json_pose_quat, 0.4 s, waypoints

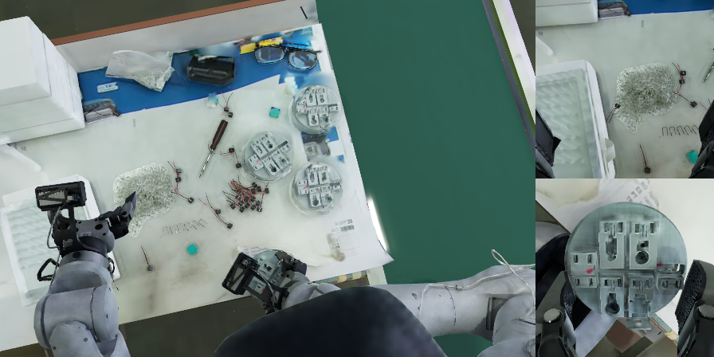R 238 -13 67, 38 22 -90, 67 -74 11, 89. L 456 244 211, 80 -11 -59, -15 -99 -1, 121. Camera 203 10 1148, 21 -7 -98, -30 -95 0
{"right": {"position": [0.238, -0.013, 0.067], "rotation": [0.030, -0.905, -0.361, -0.223], "gripper": 0.089}, "left": {"position": [0.456, 0.244, 0.211], "rotation": [0.029, 0.888, -0.068, 0.453], "gripper": 0.121}}

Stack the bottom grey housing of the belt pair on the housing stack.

{"right": {"position": [0.240, -0.016, 0.060], "rotation": [0.031, -0.905, -0.361, -0.221], "gripper": 0.062}}
